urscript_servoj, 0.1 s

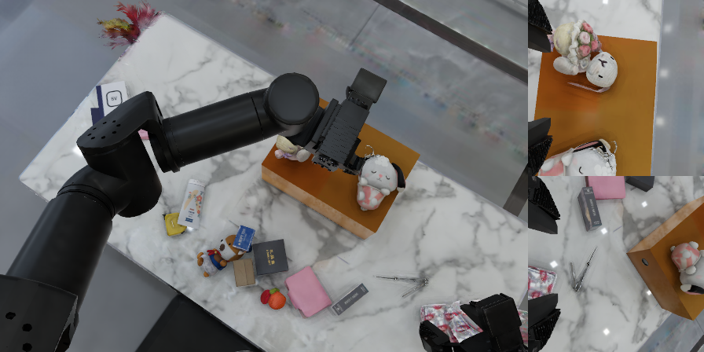R joints -34 -73 55 -123 -55 47 10, 374 -221 200, 28 41 -87, 82 -58 -1, 68. L joints -57 25 -58 -74 130 46 88, 508 134 223, 16 13 -98, 10 -99 -11, 72. Camera 185 57 1122, 24 16 -96, 55 -83 0
servoj([-0.5947, -1.2784, 0.9643, -2.1534, -0.9541, 0.8222, 0.1802]) # right
rq_move(44) # right
servoj([-0.9939, 0.4426, -1.0052, -1.2965, 2.2668, 0.8050, 1.5317]) # left
rq_move(31) # left

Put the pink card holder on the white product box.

servoj([-0.9538, 0.4915, -1.0775, -1.4637, 2.2998, 0.5945, 1.5659]) # left
